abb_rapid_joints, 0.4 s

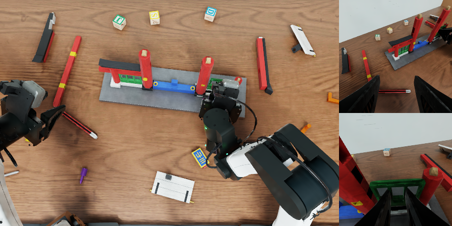R joints 35 110 29 63 40 15, 392 -113 88, 96 -12 -24, -13 -99 -3, 23. L joints 36 70 52 -45 57 59, 288 293 219, 70 -51 -49, -59 -81 -1, 54. Camera 31 37 885, 33 -1 -94, 1 -100 1
T_ROB_R: MoveAbsJ [35.1,109.6,29.1,62.7,40.2,14.7], vmax, fine, tool0;
T_ROB_R: g_MoveTo 22.9;
T_ROB_L: MoveAbsJ [35.8,70.2,51.9,-45.4,56.8,59.2], vmax, fine, tool0;
T_ROB_L: g_MoveTo 54.1;

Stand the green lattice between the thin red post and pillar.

T_ROB_R: MoveAbsJ [35.4,111.2,29.6,62.4,39.9,13.8], vmax, fine, tool0;
T_ROB_R: g_MoveTo 10.8;
T_ROB_L: g_MoveTo 53.9;
